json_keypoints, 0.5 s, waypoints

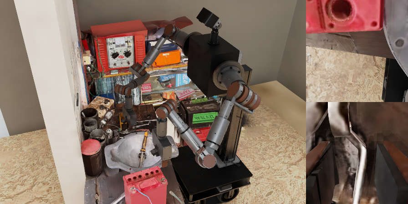R 457 -131 23, 1 0 -100, 10 -99 0, 23. L 454 452 259, 0 1 -100, 0 -100 -1, 72. Camera 871 1475 1358, -28 -78 -56, -94 34 0
{"right": {"points": [455.3, -130.9, 143.4, 454.4, -109.4, 23.4, 458.7, -152.2, 23.4]}, "left": {"points": [454.6, 450.9, 378.6, 454.4, 406.2, 258.2, 454.1, 498.2, 259.1]}}

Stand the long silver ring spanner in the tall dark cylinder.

{"right": {"points": [455.6, -131.3, 139.9, 455.0, -121.2, 19.9, 457.0, -141.1, 19.9]}, "left": {"points": [454.8, 451.2, 378.6, 454.6, 406.4, 258.2, 454.2, 498.4, 259.1]}}
